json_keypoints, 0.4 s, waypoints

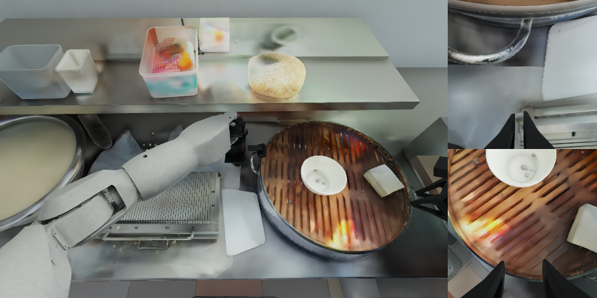R 379 -437 314, 36 36 -86, 70 -71 -1, 35. L 587 11 140, -2 -12 -99, -99 10 1, 8. Base. Camera 161 59 849, 57 0 -82, 1 -100 0
{"right": {"points": [336.6, -480.0, 418.0, 360.0, -417.2, 314.7, 398.7, -456.7, 314.3]}, "left": {"points": [589.3, 25.0, 258.7, 573.3, 12.4, 139.7, 601.0, 9.6, 139.5]}, "base": [0.0, 0.0, 0.000]}

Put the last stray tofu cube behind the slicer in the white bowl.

{"right": {"points": [336.8, -479.9, 418.1, 359.9, -417.0, 314.8, 398.8, -456.6, 314.3]}, "left": {"points": [556.9, -102.5, 309.8, 538.9, -125.5, 192.6, 565.2, -130.7, 192.7]}}
